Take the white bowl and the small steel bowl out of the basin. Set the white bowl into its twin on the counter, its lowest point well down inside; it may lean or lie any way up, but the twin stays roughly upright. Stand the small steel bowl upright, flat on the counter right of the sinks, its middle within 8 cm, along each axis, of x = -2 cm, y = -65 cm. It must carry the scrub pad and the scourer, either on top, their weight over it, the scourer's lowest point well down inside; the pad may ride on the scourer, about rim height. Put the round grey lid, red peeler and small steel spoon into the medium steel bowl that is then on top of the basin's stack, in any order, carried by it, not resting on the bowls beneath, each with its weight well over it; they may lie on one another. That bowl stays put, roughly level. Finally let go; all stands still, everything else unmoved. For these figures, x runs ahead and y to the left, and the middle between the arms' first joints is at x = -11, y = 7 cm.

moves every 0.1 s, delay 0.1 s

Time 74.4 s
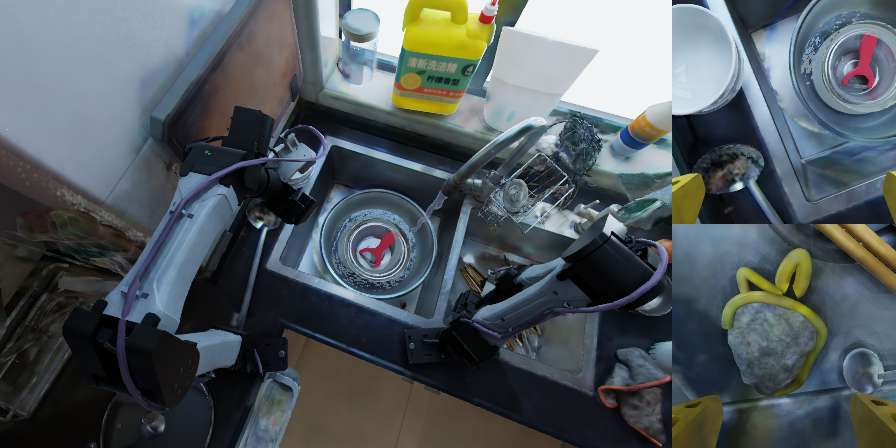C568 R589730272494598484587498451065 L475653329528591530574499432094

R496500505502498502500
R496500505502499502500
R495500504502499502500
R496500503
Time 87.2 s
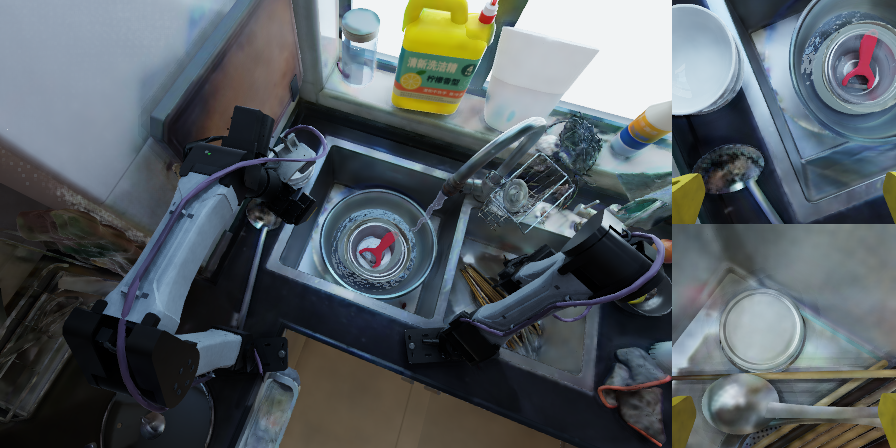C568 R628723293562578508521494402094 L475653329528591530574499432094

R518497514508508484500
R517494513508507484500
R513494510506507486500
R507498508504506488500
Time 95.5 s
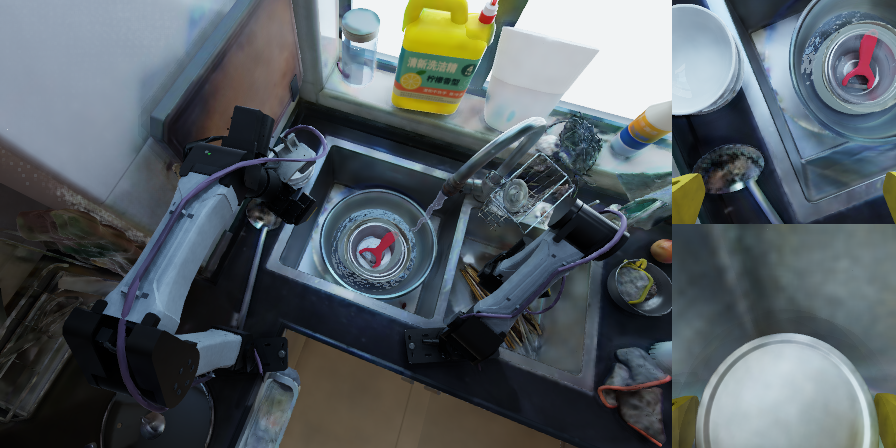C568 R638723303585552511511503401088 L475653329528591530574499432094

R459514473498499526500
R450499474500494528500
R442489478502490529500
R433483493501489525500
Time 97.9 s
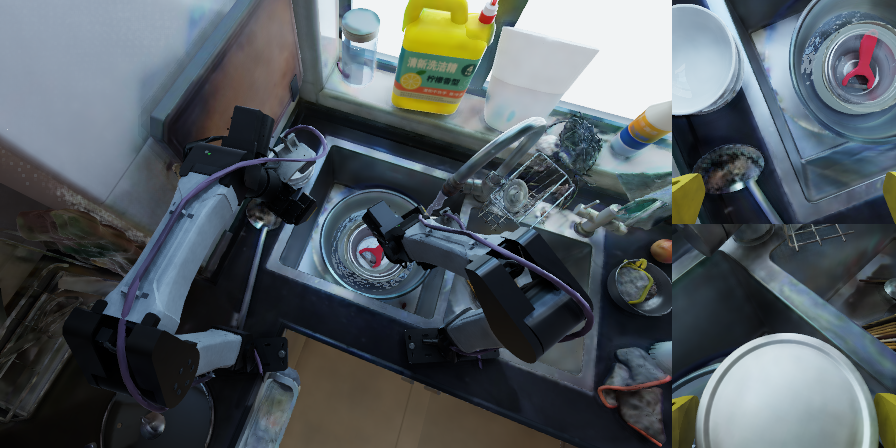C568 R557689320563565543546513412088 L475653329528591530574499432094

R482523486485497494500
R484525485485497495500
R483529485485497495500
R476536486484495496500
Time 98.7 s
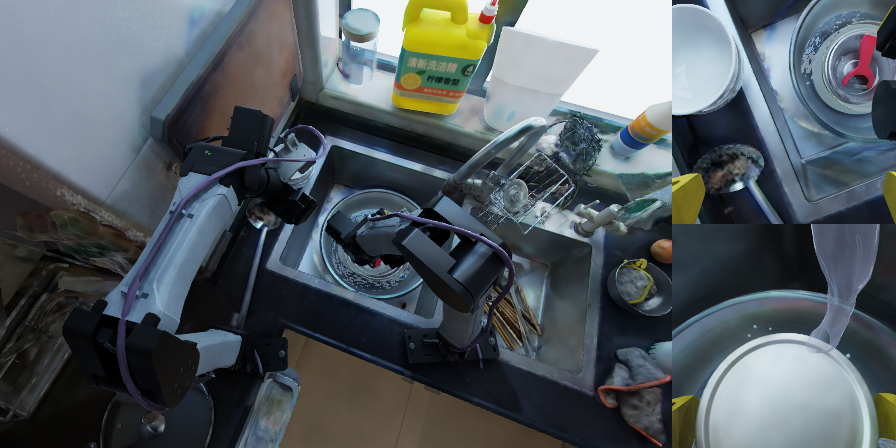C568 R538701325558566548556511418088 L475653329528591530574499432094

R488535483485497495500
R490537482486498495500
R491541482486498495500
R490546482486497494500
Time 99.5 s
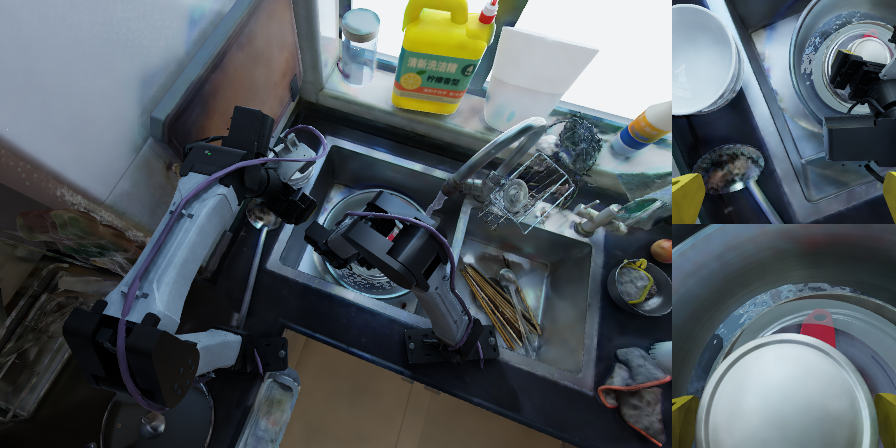C568 R524717328552569551561512422088 L475653329528591530574499432094

R512533475486499492500
R513529475486499492500
R513526475486499492500
R514525475486500492500
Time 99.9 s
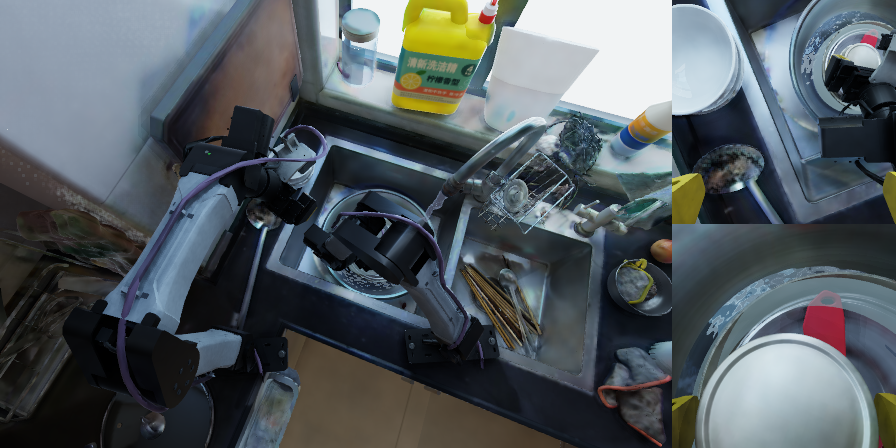C568 R523722328551569551561513422088 L475653329528591530574499432094

R515525474486500491500
R517525473485500491500
R517525473485500491500
R518523473485500491500
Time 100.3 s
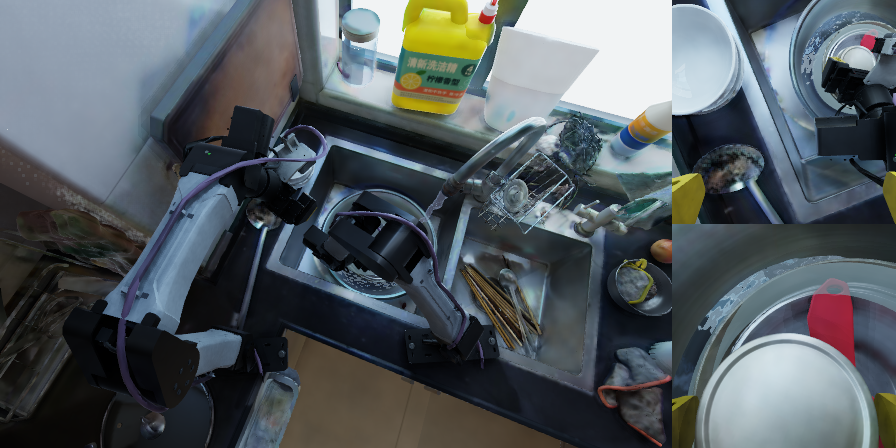C568 R522725329551569552561513422088 L475653329528591530574499432094

R517520473486500491514
R518518473486500491507
R518516472485500491506
R519516472485500491500
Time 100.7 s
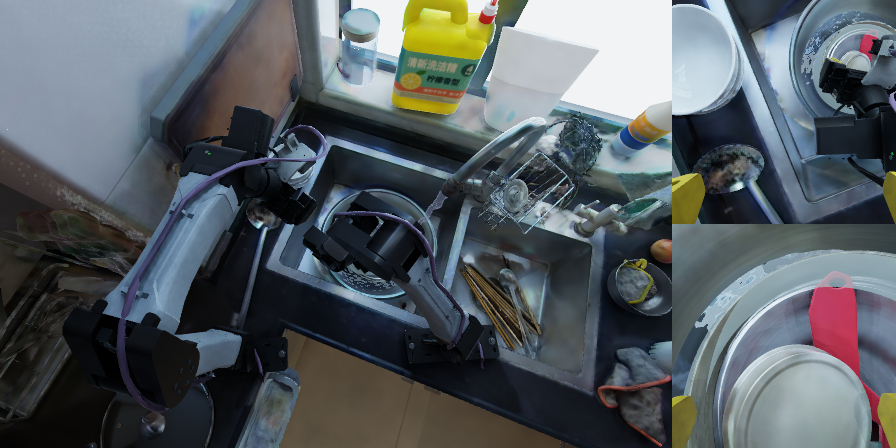C568 R522726329550569552561514422093 L475653329528591530574499432094

R519516472485500490500
R518514473486500490500
R516508478489500492500
R512501486492500494500
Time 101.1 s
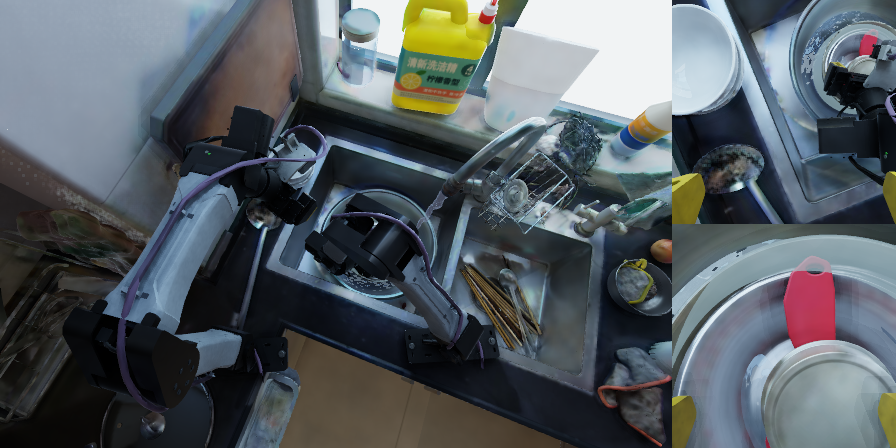C568 R524730325553571547562506422094 L475653329528591530574499432094

R509498491495500496500
R508498494496500496500
R506498496498500497500
R504498498
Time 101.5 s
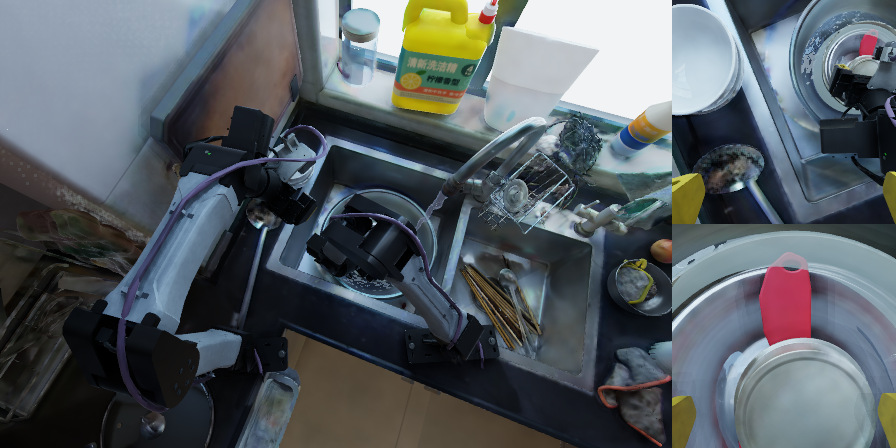C568 R526731322555571543562500421094 L475653329528591530574499432094

R502499500
hold
hold
hold
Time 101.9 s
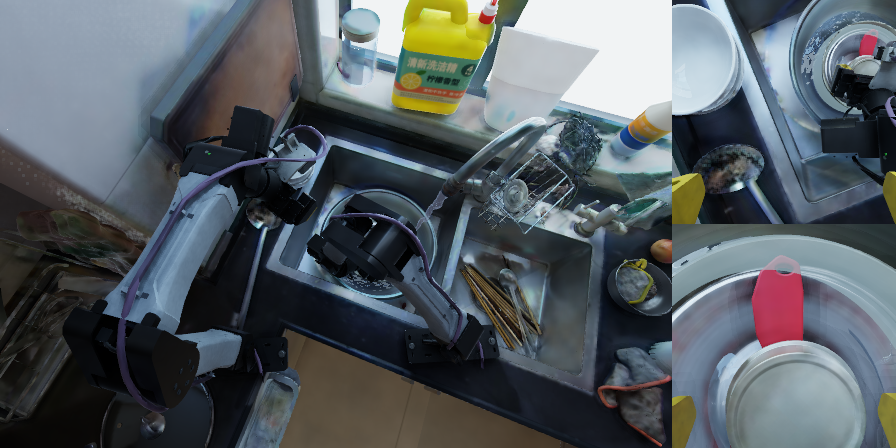C568 R526731322556571543562498421094 L475653329528591530574499432094

R500485501
R501471501
R508454497499498502500
R513441495497496505500
R524439488494493508488
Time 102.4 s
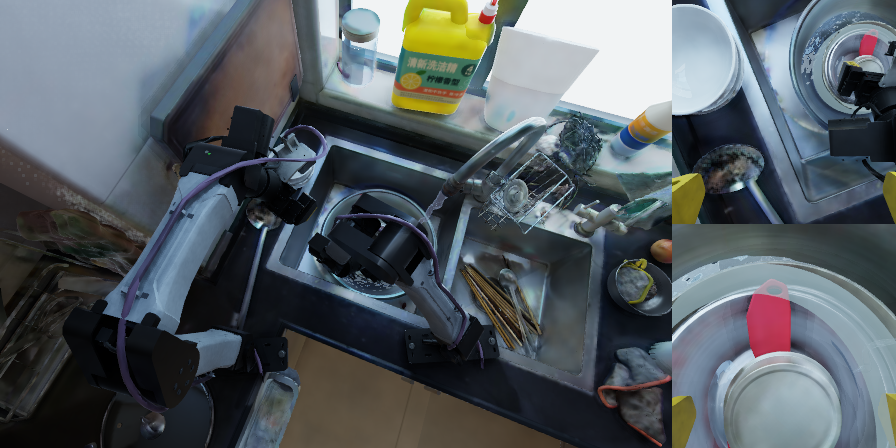C568 R528723320556571543563498422094 L475653329528591530574499432094

R532443483491492509488
R539451478489489510492
R539456476489487511500
R541461475489485511486
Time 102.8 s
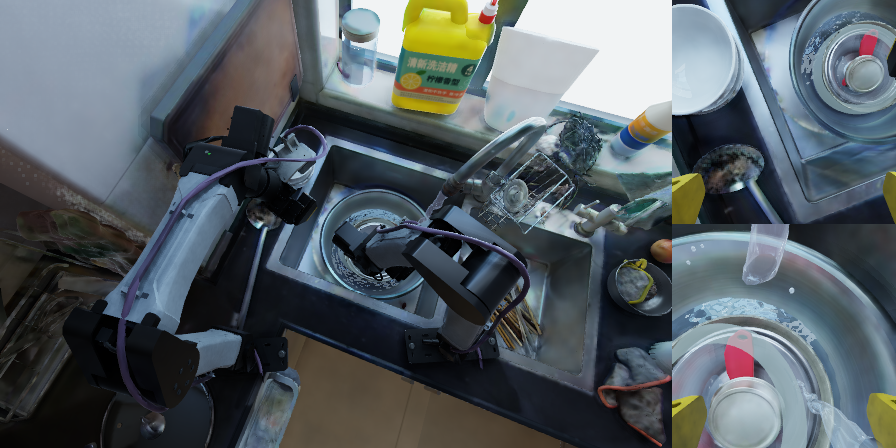C568 R541703315547579541566499425082 L475653329528591530574499432094

R542464474489483511486
R538474475489483510493
R533483476489483508500
R529490477488482506500
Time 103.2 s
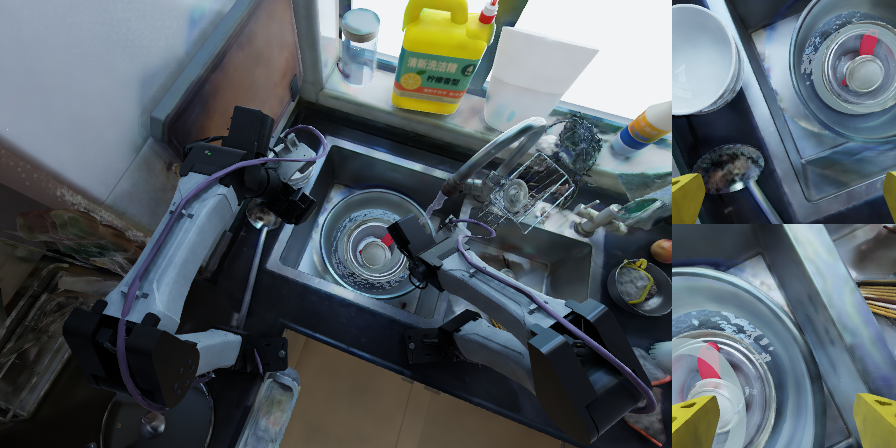C568 R558691307534586539571504430069 L475653329528591530574499432094

R517496484490484505500
R517497486491485506487
R520499487491485507487
R529497486491487509492
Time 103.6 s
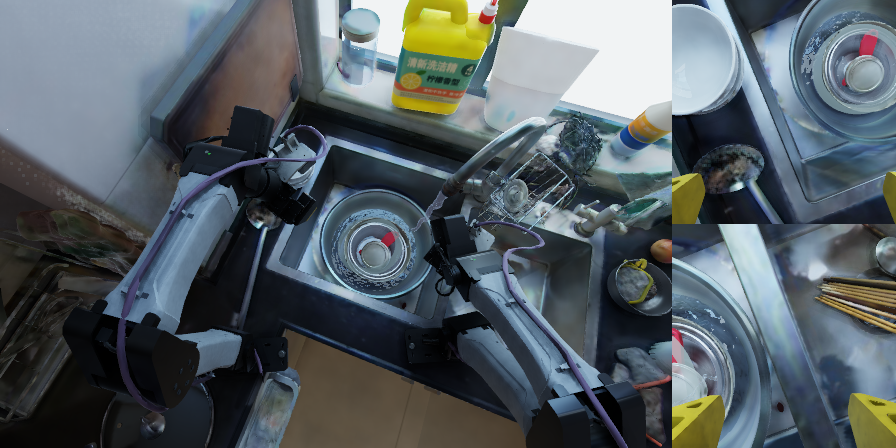C568 R568689300527591530576499435060 L475653329528591530574499432094

R518497493495486507500
R516498495496483508500
R520496498498482508500
R531496496498486508500
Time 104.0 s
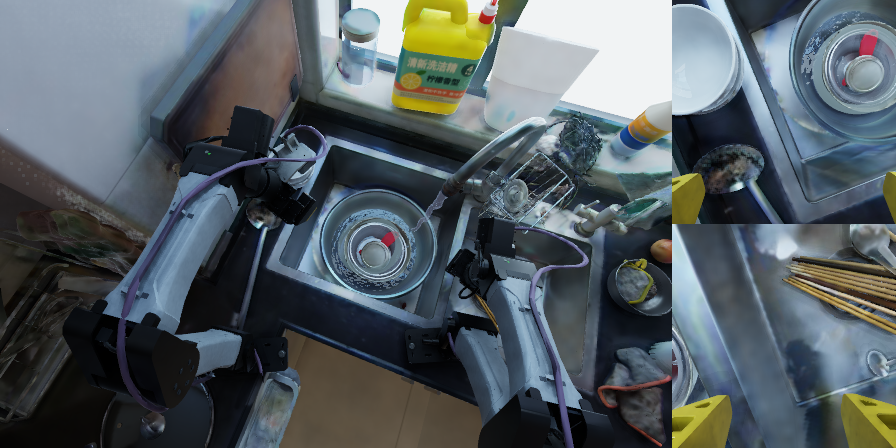C568 R578691293519596519578497437056 L475653329528591530574499432094

R523493504501485506500
R523496504502482505486
R527500501502482505486
R536503495502484505492
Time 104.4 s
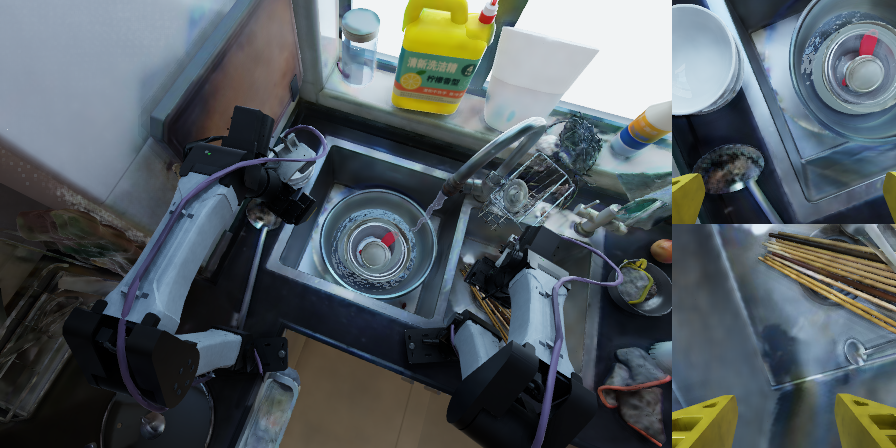C568 R585693287509599510581499441046 L475653329528591530574499432094

R530500502504485502500
R529505502504482501500
R530510500503481501500
R534518494500483502500
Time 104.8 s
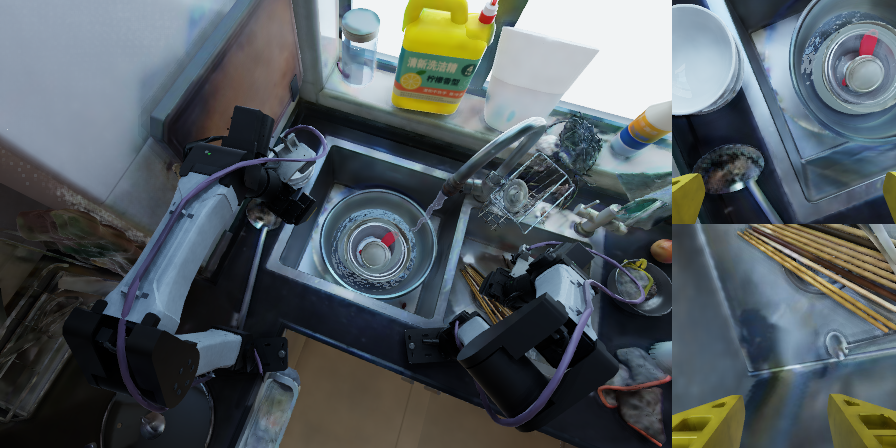C568 R592696281499600504586503449043 L475653329528591530574499432094

R530513499502486499500
R529516499501484497500
R530521495499484497500
R529527490496484498500
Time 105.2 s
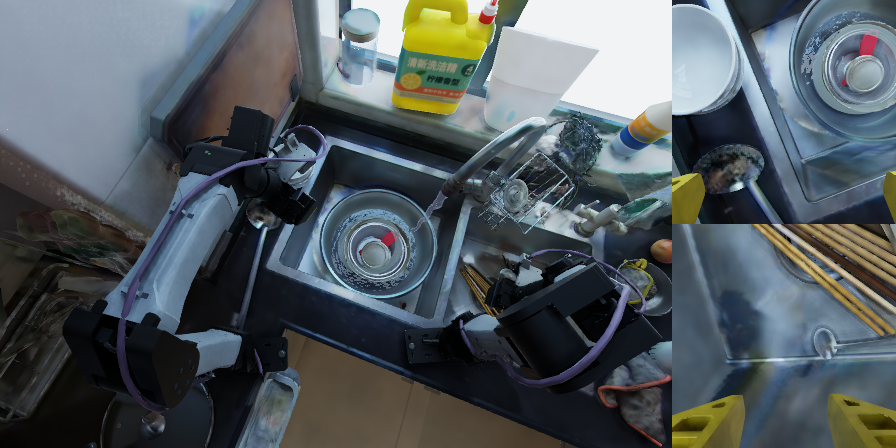C568 R596703277490599498591508459043 L475653329528591530574499432094

R526531487494484497500
R524532487494483496500
R522533488494484495500
R516533487493485495500
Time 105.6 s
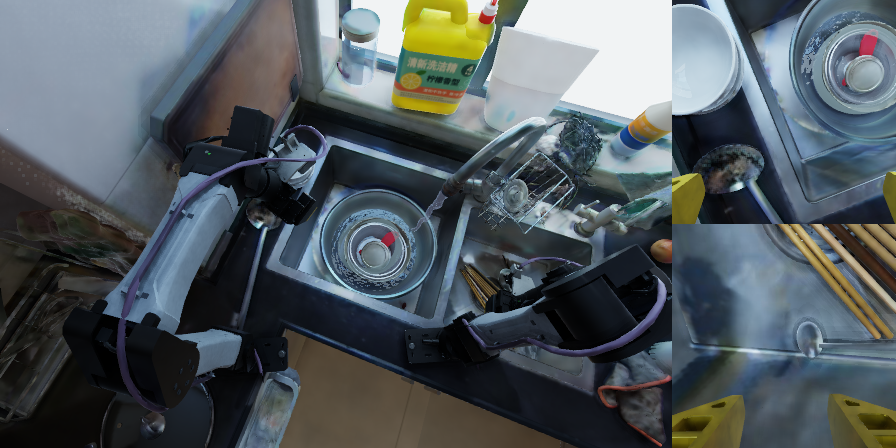C568 R599713271486598487595510471043 L475653329528591530574499432094

R512531487494486494500
R509528489494488494500
R510523492496490494500
R513515498499493494500
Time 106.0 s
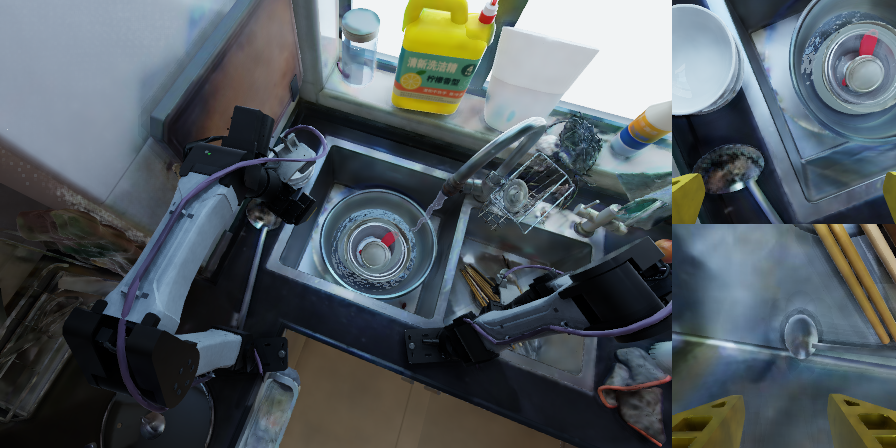C568 R598723265488596476598508481043 L475653329528591530574499432094

R512512499500494494500
R509511499500495494500
R504512498499495496500
R503512498499495497500
